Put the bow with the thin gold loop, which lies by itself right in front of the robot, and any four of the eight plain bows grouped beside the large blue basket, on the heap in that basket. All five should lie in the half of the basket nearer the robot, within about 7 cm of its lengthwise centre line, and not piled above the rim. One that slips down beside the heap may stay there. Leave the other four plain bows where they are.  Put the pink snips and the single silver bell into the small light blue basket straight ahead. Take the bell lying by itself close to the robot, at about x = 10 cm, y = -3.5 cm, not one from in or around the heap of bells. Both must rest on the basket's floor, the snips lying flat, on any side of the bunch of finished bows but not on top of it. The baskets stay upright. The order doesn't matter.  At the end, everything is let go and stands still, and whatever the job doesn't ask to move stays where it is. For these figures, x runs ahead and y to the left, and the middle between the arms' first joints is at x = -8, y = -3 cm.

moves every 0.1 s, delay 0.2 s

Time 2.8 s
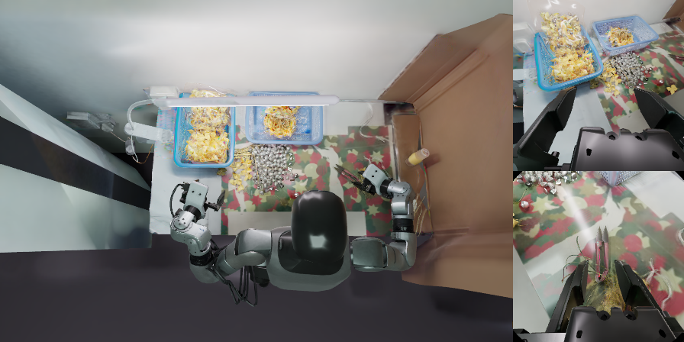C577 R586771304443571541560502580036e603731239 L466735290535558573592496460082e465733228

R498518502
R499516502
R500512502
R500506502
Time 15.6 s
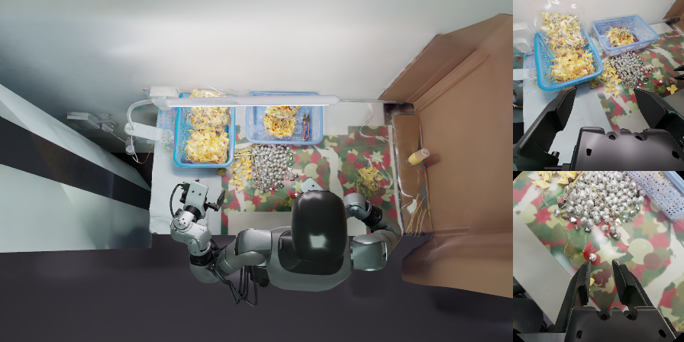C577 R539766289456580542568499573029e596734257 L466735290535558573592496460082e465733228

R500510491497498500500
R498509491498497501500
R501507493
R501505495
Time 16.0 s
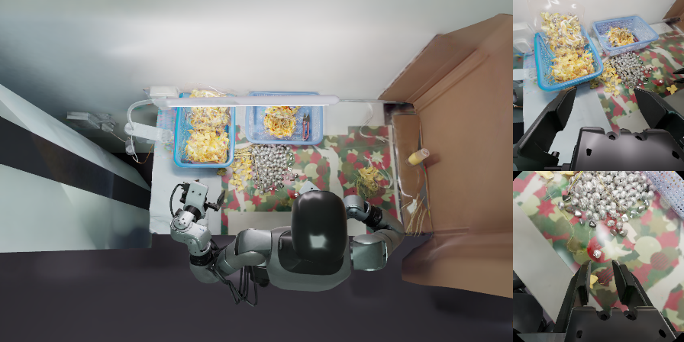C577 R539769287455580539565499576029e598733257 L466735290535558573592496460082e465733228

R502503496
R502503496
R502503496
R502503496
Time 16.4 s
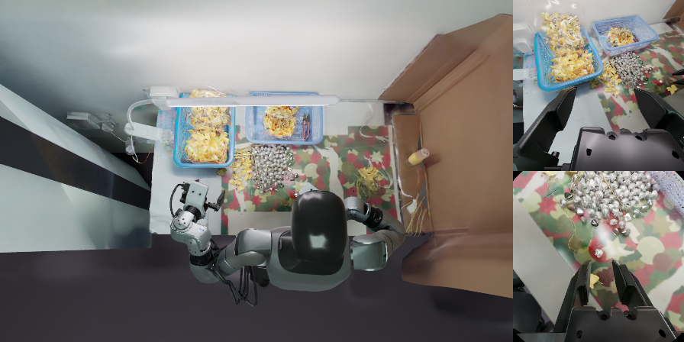C577 R539769287455580539564499577029e598733256 L466735290535558573592496460082e465733228

R502502498
hold
hold
hold
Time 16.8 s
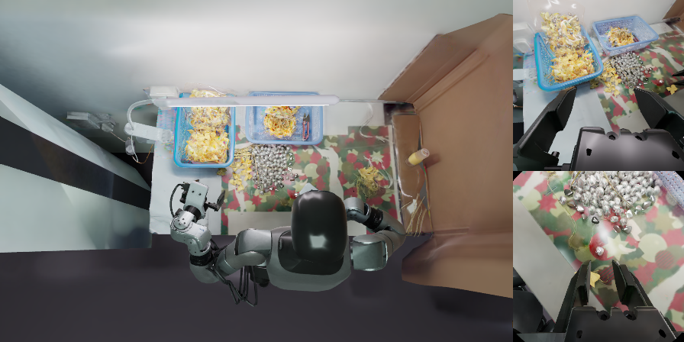C577 R539770286455581538565500576029e598733256 L466735290535558573592496460082e465733228

hold
R498502501
R496504502
R492509504
R489512507
R489516507
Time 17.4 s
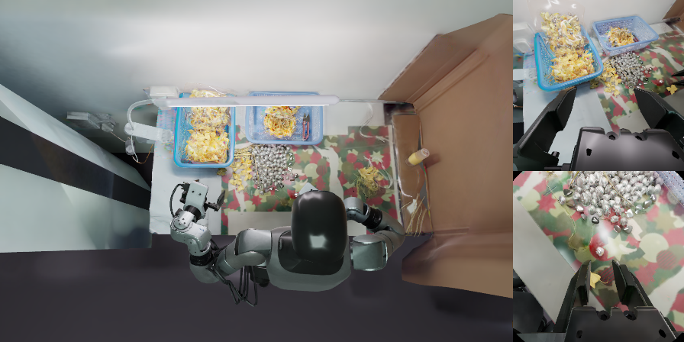C577 R538771286455581538565500576029e597734256 L466735290535558573592496460082e465733228

R492519506
R495516504
R497511502
R497505501
